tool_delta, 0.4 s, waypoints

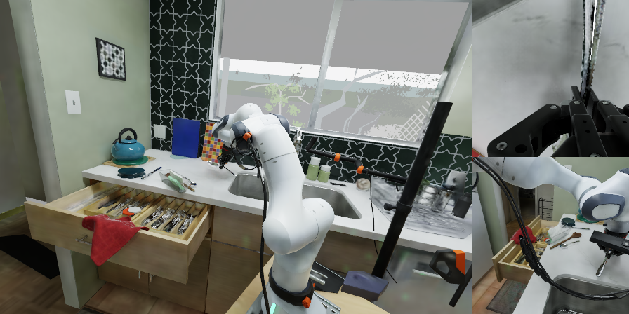R -51 417 1184, -23 96 17, -60 0 -80, 10. Camera 484, 3 27 96, 99 -11 0

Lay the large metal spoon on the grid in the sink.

R673454457501501499490
